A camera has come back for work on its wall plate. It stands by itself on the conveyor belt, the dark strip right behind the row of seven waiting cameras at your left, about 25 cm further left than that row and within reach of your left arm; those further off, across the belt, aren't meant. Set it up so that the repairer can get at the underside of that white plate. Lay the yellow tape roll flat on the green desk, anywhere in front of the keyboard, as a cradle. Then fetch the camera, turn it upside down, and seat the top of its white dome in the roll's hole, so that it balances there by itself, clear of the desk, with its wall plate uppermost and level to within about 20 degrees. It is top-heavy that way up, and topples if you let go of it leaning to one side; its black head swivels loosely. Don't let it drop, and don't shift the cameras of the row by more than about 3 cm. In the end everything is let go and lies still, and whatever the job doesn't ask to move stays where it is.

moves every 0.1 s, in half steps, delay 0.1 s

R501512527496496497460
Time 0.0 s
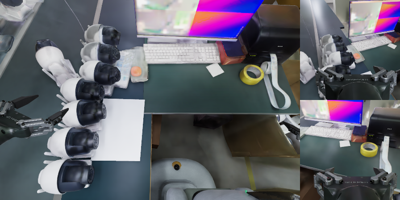C568 R631639291476559577596502527103e630598148 L434599289534558574592495462102e436567148

R502526553493492497460
R505540591489486494460
R506552613485482491473e677498636
R508552626486480489485e709444663
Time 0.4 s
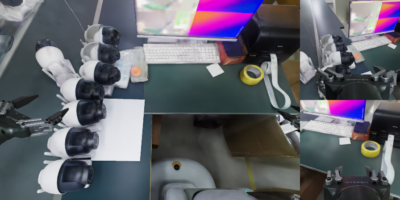C568 R631646308472565571594502535053e647600165 L434599289534558574592495462102e436567148

R510562616480480486493
R514564617480480488500
R517560620482482488500
R518552607486486489500e544468661
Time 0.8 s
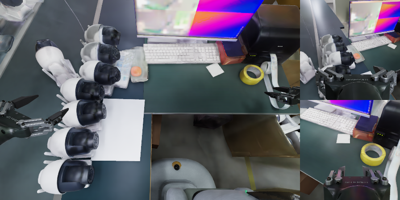C568 R632658332468575557588501548046e674592198 L434599289534558574592495462102e436567148

R516542595488488489500
R513530568491490494500
R512518551494494497500
R505512525
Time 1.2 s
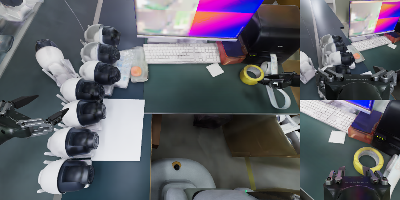C568 R634664346468581549584500555046e678590220 L434599289534558574592495462102e436567148

R502504509e502492513
Re506490503
R504500501
hold
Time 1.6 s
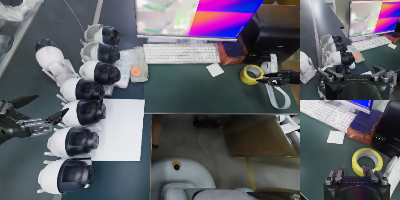C568 R634665347467581549584500555046e678590223 L434599289534558574592495462102e436567148

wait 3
R497516507
R493528515
R483544523500502500500
R480550529e483518535
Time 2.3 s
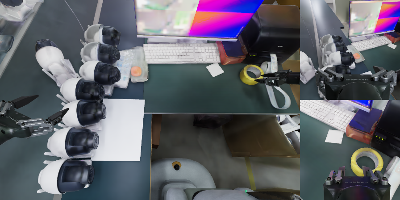C568 R633670350469581550584499554046e676592226 L434599289534558574592495462102e436567148

R476552528e484514540
R484548528
R485540524
R484534519
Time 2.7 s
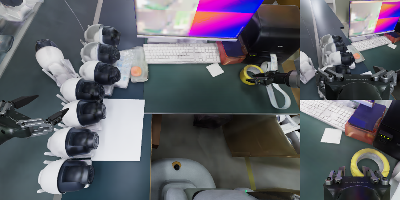C568 R629680356469581550584500554046e672596233 L434599289534558574592495462102e436567148

R489524514
R490516510e498494520
R495508507500500500460e503490515
R502502502498498498460
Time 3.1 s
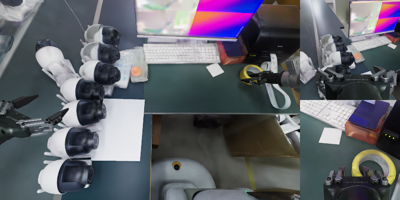C568 R627683358468581550584500554035e670597235 L434599289534558574592495462102e436567148

R502500498500498498466
R499502496500500500480
R501502496500500500480
R500502498498500500480
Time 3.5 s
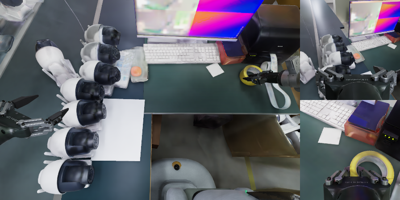C568 R628683358469581550584499554021e670597236 L434599289534558574592495462102e436567148

hold
hold
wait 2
R498474498
R498446498
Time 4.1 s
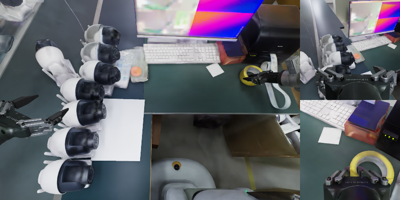C568 R628681357469582548584500554021e671596235 L434599289534558574592495462102e436567148

R455432491504492503490
R412436479506488503490
R381462463504484503490
R375480459504482503490e509478516
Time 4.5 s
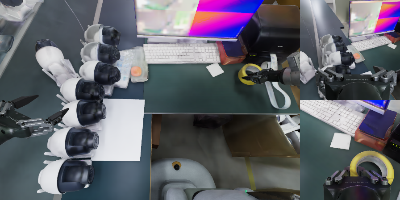C568 R614673352465581547581500559021e673594235 L434599289534558574592495462102e436567148

R376490456502482500490
R380490456502482498490
R374490457502482502490e496482542
R372490457502482502490e492482551
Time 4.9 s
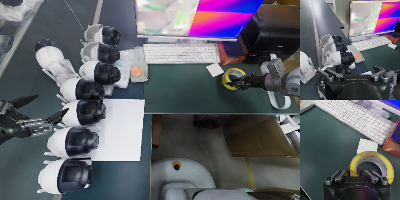C568 R590673343460581543574500568021e673591240 L434599289534558574592495462102e436567148

R376488457502482500490
R372488457502482500490
R374492457502484502490e472496560
R380496458502484502490
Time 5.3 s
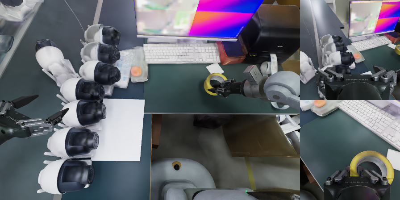C568 R566673334456581539566500575021e669590249 L434599289534558574592495462102e436567148

R418516472502488502490
R450534484500492502490e477502534
R486542497e488488530
R497534506
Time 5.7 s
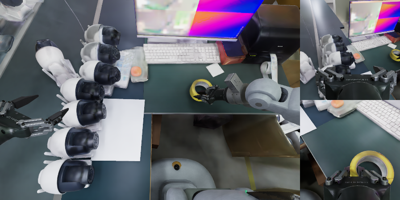C568 R555679329453581535561501579021e664591256 L434599289534558574592495462102e436567148

R501522506
R497514504
R495504503e499484516
R495496503e499484516
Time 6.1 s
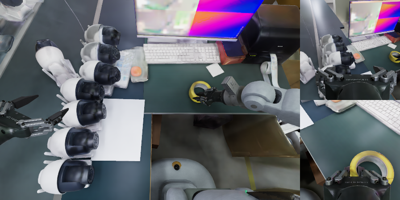C568 R555683330454581536561500579021e663591258 L434599289534558574592495462102e436567148

R495496503
R496496501
R496496501
R496496501
R496496501
R498496502
R498498502
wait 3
R500498502500500500526
R500498500500500500526
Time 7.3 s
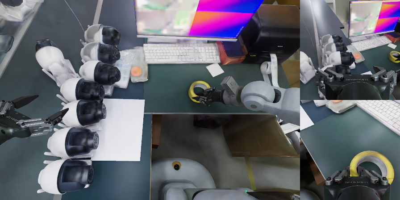C568 R555683330454581536561500579024e663589260 L434599289534558574592495462102e436567148

R500500500500500500522
R500502498500500500507
hold
hold
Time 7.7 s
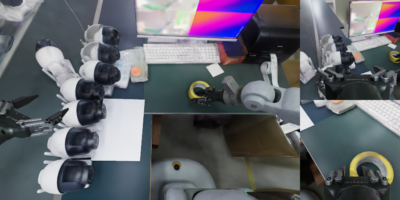C568 R555683330453581536561500579046e663589260 L434599289534558574592495462102e436567148

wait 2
R502472500
R502442500
R518406503
R535392499e547432489
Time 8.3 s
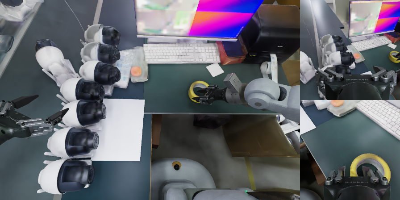C568 R556673329454581535561501579046e667584257 L434599289534558574592495462102e436567148

R577424493504502501500e562420463
R611464485
R633494477
R630490481
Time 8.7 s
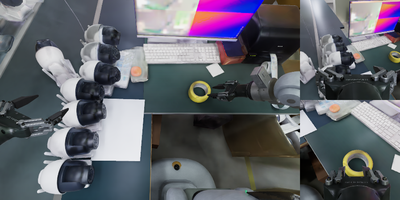C568 R578662326453580537561500579046e679569245 L434599289534558574592495462102e436567148

R630492481
R632492481
R634494483
R636494484
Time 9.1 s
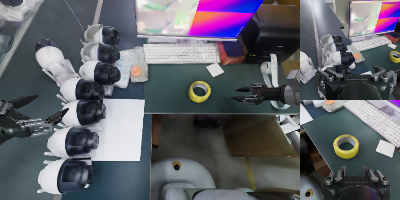C568 R603660322452580536561500579046e687559230 L434599289534558574592495462102e436567148

R621496487
R606496488
R575498492
R556500495
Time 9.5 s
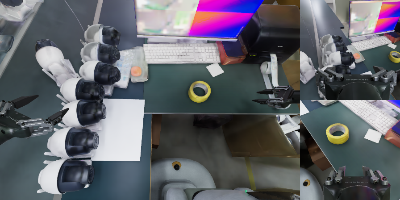C568 R621659320453580537562500579046e689554221 L434599289534558574592495462102e436567148

R527500497
R514500501
hold
hold
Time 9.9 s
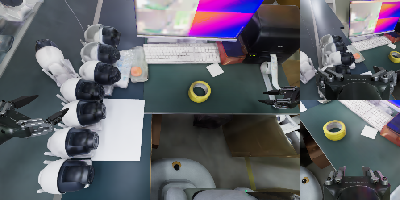C568 R623659319454581537562500579046e689553219 L434599289534558574592495462102e436567149

L482510519496490501460
L464522536493482503460
L448534557489472502469e455468534
L431544572485462503489e436422547
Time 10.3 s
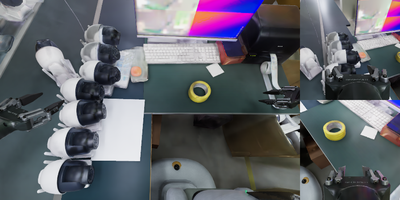C568 R623659319454580537562500579046e689553219 L427602297523561576597495475063e430564154

L427554571481462504500
L427556571483462505500
L427558571483462505500
L431562570481462502500e438468608
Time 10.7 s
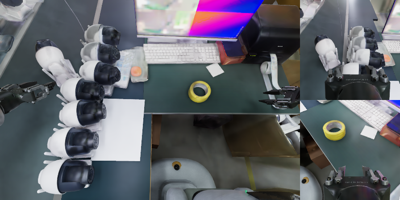C568 R624659319454581537562499579046e689553219 L412613313499570571600496505061e417553170

L435566573482462500500
L437570573484460501500
L445580571484460499500
L456586571482460497500
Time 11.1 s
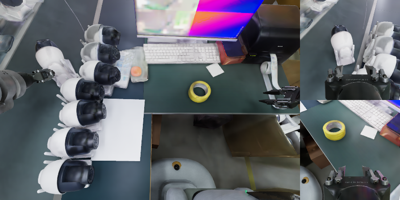C568 R624659319454581537562499579046e689553219 L400628329481578559594498534061e407549195

L461582562484466497500
L466574550486470497500
L470556531490478498500
L479538524494486499500
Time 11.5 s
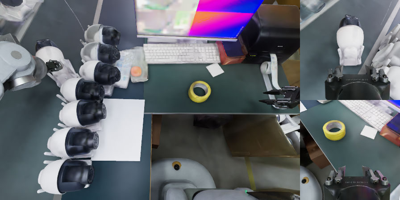C568 R624659319454581537562499579046e689553219 L395643341472584546585499553061e405547219

L484520507496490499500
L492508500
L494502499
hold
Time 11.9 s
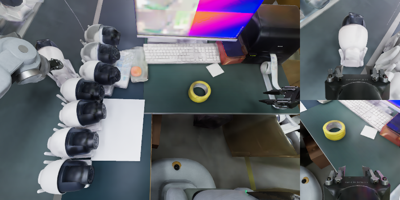C568 R624659319454581537562499579046e689553219 L394644341471585544583499556061e405547223

hold
hold
L493512505500502500522
L486520511500502502522
L470532519500502502515
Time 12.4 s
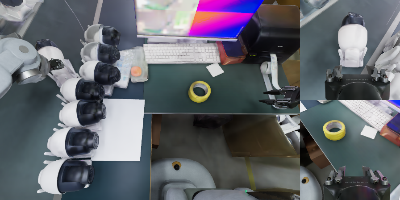C568 R624659319454581537562499579046e689553219 L393646342471585544584500555079e406547225

L464538526500504500500
L457536520
L462530517498502502500e508488540
L473522515e508484534
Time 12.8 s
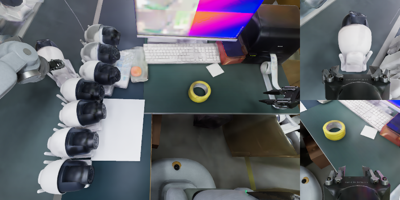C568 R624659319454581537562499579046e689553219 L387654347473585545585500552082e407547231

L477510512
L489504506
L498500502
L500502500
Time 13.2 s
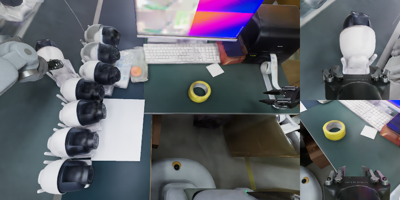C568 R624659319454581537562499579046e689553219 L384655349472585545585500552082e408546235

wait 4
L500504502
L497506504
L497508504
L497508504
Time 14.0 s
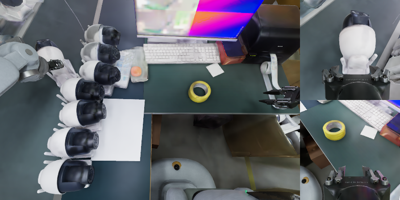C568 R624659319454581537562499579046e689553219 L384656349472585545585500552082e408546236

L497508504
L497508504
L497508506e505488515
L497508506e505486517
